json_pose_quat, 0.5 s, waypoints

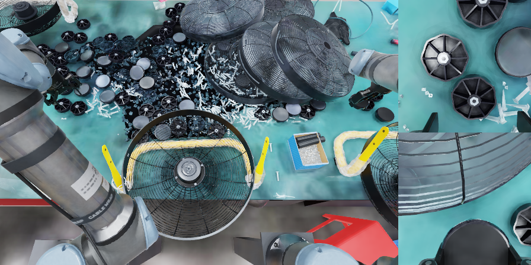R 574 -674 82, 4 1 -100, 32 -95 0, 66. L 584 537 76, 0 0 -100, 70 -71 0, 87. Camera 86 -5 819, 42 0 -91, 0 -100 0
{"right": {"position": [0.574, -0.674, 0.082], "rotation": [0.001, -0.986, -0.163, -0.019], "gripper": 0.066}, "left": {"position": [0.584, 0.537, 0.076], "rotation": [0.001, -0.925, -0.379, 0.000], "gripper": 0.087}}

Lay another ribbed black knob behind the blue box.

{"right": {"position": [0.572, -0.675, 0.070], "rotation": [0.001, -0.986, -0.164, -0.017], "gripper": 0.027}, "left": {"position": [0.583, 0.537, 0.066], "rotation": [0.002, -0.925, -0.380, 0.000], "gripper": 0.088}}
